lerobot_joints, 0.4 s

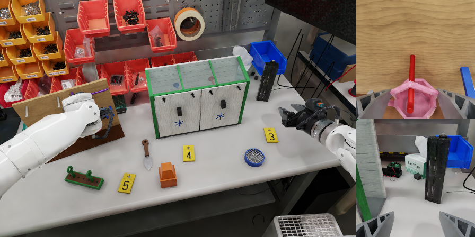R joints 25 3 -33 -101 85 11 3, 579 -402 152, 93 19 -33, 20 -98 0, 46. L joints -17 -40 19 -89 -139 17 60, 643 304 122, 67 23 -71, 34 -94 1, 45. Camera -8 10 774, 69 -3 -73, -8 -100 -3
{"right_j1.pos": 25.1, "right_j2.pos": 2.9, "right_j3.pos": -32.6, "right_j4.pos": -101.1, "right_j5.pos": 85.5, "right_j6.pos": 10.7, "right_j7.pos": 3.1, "right_grip.pos": 55, "left_j1.pos": -17.2, "left_j2.pos": -40.0, "left_j3.pos": 19.5, "left_j4.pos": -89.2, "left_j5.pos": -139.1, "left_j6.pos": 17.1, "left_j7.pos": 60.3, "left_grip.pos": 54}

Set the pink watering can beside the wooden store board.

{"right_j1.pos": 25.1, "right_j2.pos": 2.9, "right_j3.pos": -32.6, "right_j4.pos": -101.1, "right_j5.pos": 85.5, "right_j6.pos": 10.7, "right_j7.pos": 3.1, "right_grip.pos": 54, "left_j1.pos": -17.6, "left_j2.pos": -40.9, "left_j3.pos": 19.6, "left_j4.pos": -88.6, "left_j5.pos": -139.6, "left_j6.pos": 17.8, "left_j7.pos": 61.8, "left_grip.pos": 0}
